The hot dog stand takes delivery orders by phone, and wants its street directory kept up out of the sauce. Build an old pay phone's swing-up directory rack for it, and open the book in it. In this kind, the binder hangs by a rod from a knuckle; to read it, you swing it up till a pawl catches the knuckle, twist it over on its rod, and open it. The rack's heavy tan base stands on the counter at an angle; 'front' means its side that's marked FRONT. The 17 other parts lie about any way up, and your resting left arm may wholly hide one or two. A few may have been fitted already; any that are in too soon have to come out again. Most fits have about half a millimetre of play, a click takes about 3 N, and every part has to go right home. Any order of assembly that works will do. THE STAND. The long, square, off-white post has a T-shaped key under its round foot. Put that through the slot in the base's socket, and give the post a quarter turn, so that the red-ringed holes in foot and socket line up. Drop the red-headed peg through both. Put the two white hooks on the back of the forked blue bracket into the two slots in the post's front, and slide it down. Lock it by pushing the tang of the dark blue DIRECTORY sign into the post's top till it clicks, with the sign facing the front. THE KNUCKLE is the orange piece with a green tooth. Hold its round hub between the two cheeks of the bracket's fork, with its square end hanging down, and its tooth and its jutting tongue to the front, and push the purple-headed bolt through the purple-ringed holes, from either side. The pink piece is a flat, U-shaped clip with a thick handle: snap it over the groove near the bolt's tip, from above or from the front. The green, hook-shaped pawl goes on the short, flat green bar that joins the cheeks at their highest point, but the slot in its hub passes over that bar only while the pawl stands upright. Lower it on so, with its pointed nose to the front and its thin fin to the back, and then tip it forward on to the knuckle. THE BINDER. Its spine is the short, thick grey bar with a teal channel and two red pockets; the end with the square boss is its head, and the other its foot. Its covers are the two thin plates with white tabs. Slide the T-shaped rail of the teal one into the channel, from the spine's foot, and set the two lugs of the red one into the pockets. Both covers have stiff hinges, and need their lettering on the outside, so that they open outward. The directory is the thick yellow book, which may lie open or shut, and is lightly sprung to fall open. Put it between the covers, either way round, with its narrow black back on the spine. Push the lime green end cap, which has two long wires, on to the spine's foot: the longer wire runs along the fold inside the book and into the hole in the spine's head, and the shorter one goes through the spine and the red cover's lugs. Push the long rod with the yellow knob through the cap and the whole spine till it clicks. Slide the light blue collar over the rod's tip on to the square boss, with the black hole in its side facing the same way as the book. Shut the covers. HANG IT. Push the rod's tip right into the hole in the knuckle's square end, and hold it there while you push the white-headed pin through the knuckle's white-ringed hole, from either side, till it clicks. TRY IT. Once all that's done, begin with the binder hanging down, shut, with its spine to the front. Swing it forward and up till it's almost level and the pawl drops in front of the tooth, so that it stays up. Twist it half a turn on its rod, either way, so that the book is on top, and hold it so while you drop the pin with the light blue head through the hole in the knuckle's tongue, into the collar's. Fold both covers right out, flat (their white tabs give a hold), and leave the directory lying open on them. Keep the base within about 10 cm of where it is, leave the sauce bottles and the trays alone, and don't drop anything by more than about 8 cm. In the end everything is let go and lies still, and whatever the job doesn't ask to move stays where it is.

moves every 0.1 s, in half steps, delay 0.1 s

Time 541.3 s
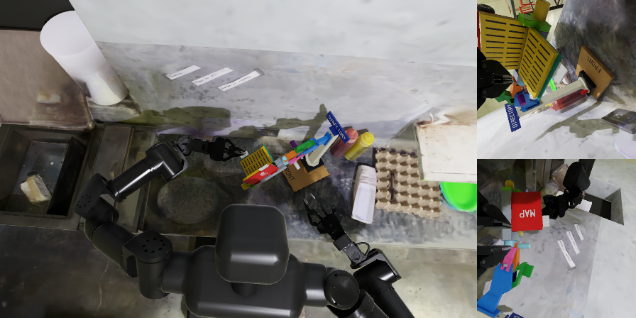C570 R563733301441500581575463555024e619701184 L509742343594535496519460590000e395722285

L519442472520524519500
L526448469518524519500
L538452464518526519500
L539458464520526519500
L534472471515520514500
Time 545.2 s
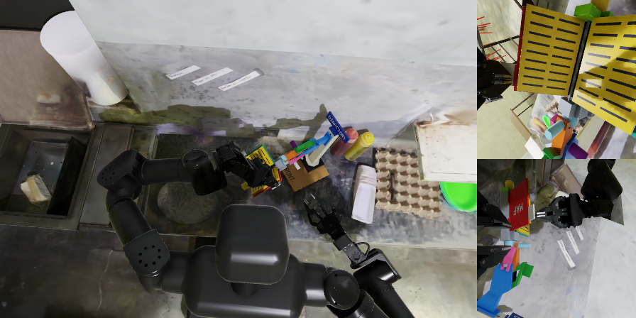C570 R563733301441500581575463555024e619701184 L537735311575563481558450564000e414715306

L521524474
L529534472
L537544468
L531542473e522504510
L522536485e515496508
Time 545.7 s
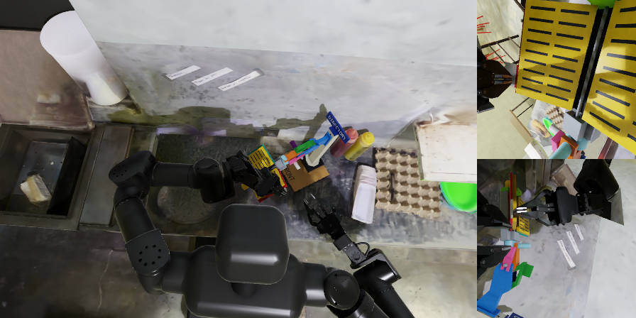C570 R563733301441500581575463555024e619701184 L545742305575563481558450564000e420719307

L518532494
L518532492
L516530494
L514528495e509494506
L513528497e508488508
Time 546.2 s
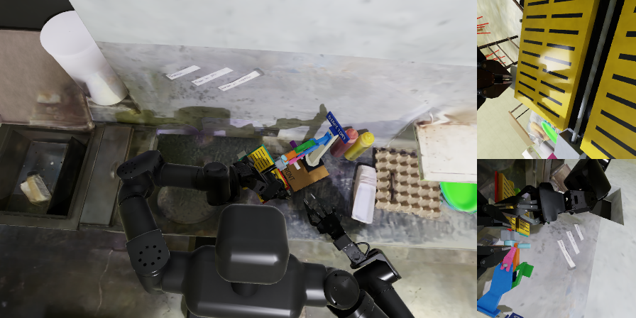C570 R563733301441500581575463555024e619701184 L549750303575563480558450564000e424719309

L511528498
L511528498
L513528499
L509518498e507494506
L502508499e501490504
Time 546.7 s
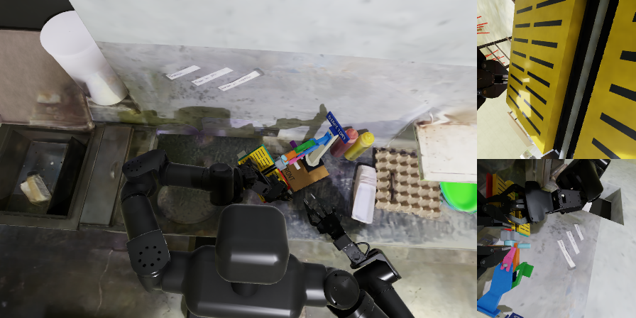C570 R563733301441500581575463555024e619701184 L552756303575563480558450564000e425719310

L479482503
L459464500
L445454507
L443454507
L435446507502498499540e433456478
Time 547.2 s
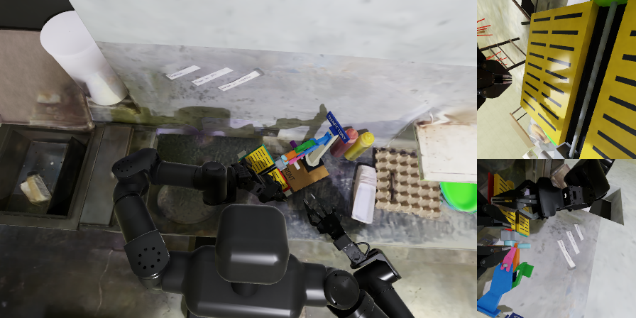C570 R563733301441500581575463555024e619701184 L545750302575563479559451564000e419714308

L424436506502498499540e423448469
L420430509502498500540
L420430507502498500532
L453458509504498499520
L482484508502498499510
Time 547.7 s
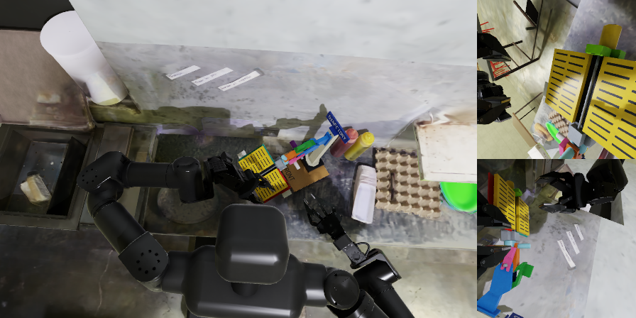C570 R563733301441500581575463555024e619701184 L528735302575563479559451564053e403704301

L495498503
L495500505
L495500505
L495500505
L495500503
hold
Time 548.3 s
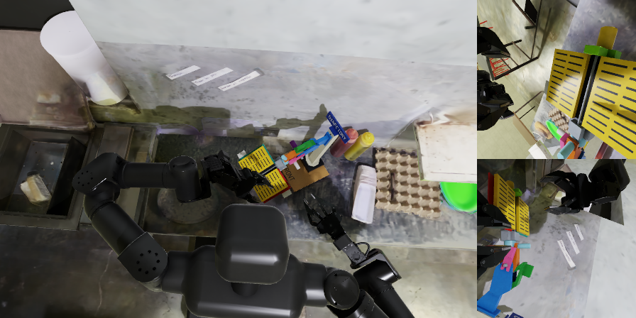C570 R563733301441500581575463555024e619701184 L527734303575563480559450564059e401703300

hold
hold
hold
L484504525499496498460
L467506550495492495460
L459512568493488494460
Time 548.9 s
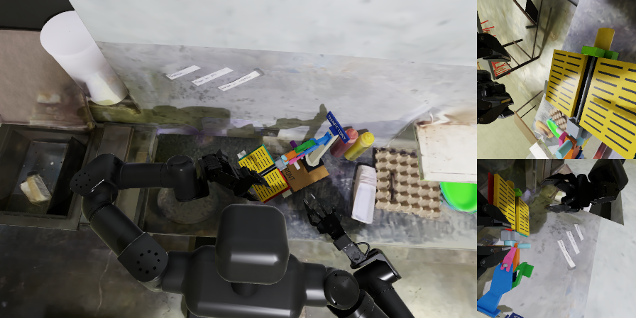C570 R563733301441500581575463555024e619701184 L525734305576561480557450565039e400704298

L475508543497494497470
L475510543497494497483
L470512555496492493500
L464518563493488494500
L467522560493490494500
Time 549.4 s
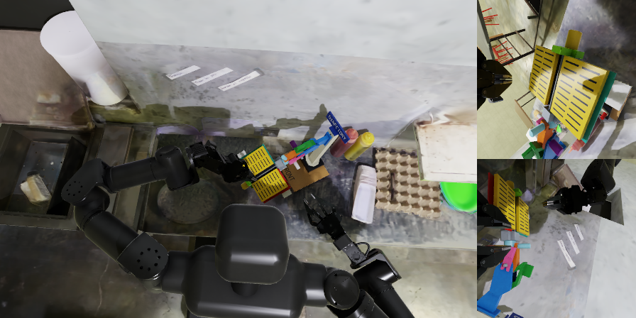C570 R563733301441500581575463555024e619701184 L517736318581557482551450570000e394705292

L469522562494490492500
L475522552493490494500
L478528550493490494500
L478532556492490492500
L483528543493490496500
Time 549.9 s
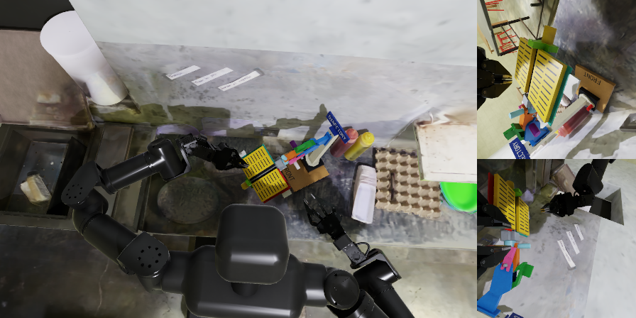C570 R563733301441500581575463555024e619701184 L510741332585550486541451577000e393708290

L491530539493492494500
L496536544492492490500
L498552551490488491500
L506556545490488491500
L512544528493494494500
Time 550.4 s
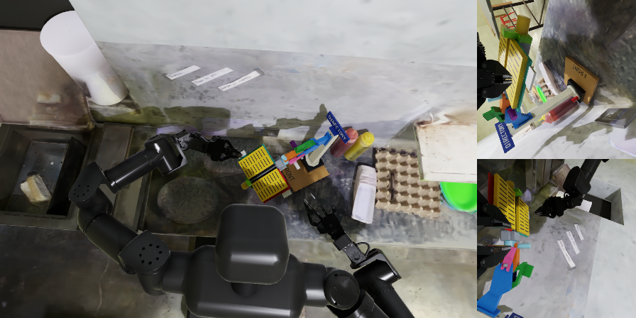C570 R563733301441500581575463555024e619701184 L506750344590544492530454583000e395713290

L517534514
L520524509
L520526509
L516518504
L511506498
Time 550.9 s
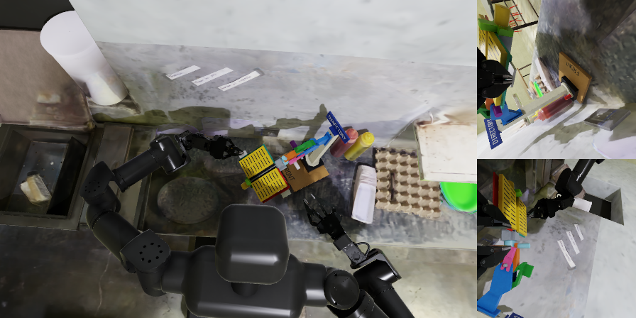C570 R563733301441500581575463555024e619701184 L508758349590542493528455585000e398716292

L481470493
L451440490
L428424499502500499540
L429424497502500499540
L459456498502498500540
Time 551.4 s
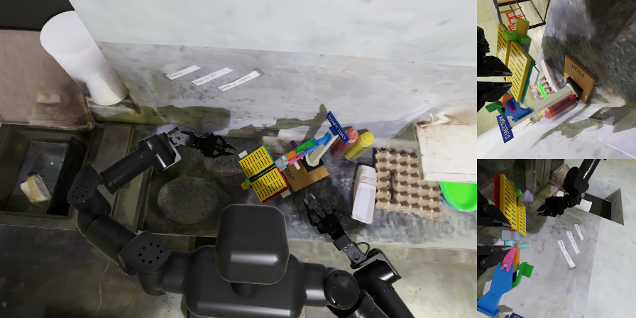C570 R563733301441500581575463555024e619701184 L498747347591541491528456585018e393712288

L487484501502498500532
L502498499500502500520
L502500500500500500510
hold
hold
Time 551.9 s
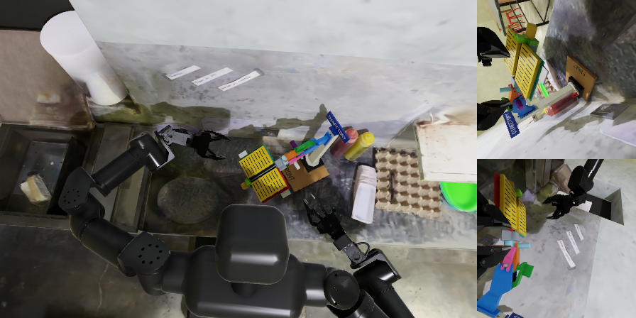C570 R563733301441500581575463555024e619701184 L495744347591542492528455585059e390709286

hold
hold
hold
hold
hold
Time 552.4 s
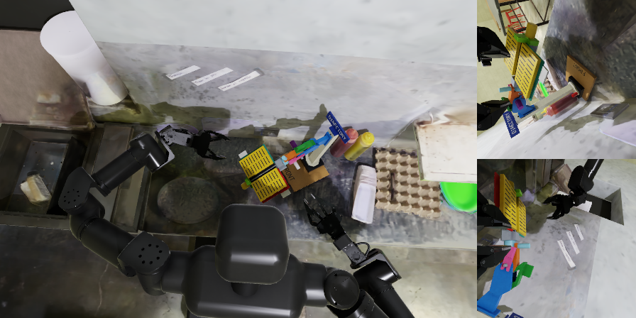C570 R563733301441500581575463555024e619701184 L495744347591542492528455585059e390709286

hold
hold
hold
hold
hold
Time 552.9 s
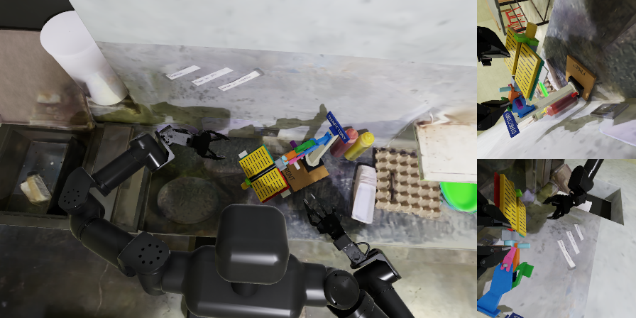C570 R563733301441500581575463555024e619701184 L495744347591542492528455585059e390709286

hold
hold
hold
hold
hold
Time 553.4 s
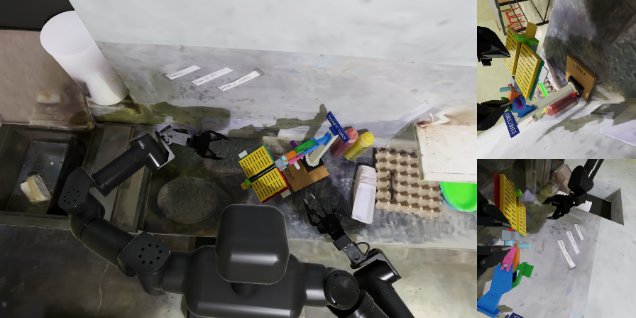C570 R563733301441500581575463555024e619701184 L495744347591542492528455585059e390709286

done
